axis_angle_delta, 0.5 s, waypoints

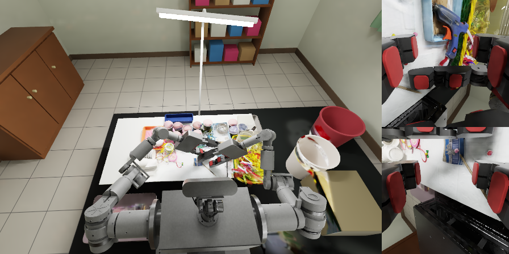R 428 -59 74, 1 71 -70, 1 -70 -71, 106. L 507 -132 85, 0 -82 -57, -1 -57 82, 106. Camera -127 54 1184, 62 -2 -79, -4 -100 -1

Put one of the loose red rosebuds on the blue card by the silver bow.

right position: 0.0 0.1 -0.3; rotation: -0.25 0.57 0.78 0.6; gripper: 10.6
left position: -0.2 -0.2 -0.4; rotation: -0.88 -0.46 -0.13 0.4
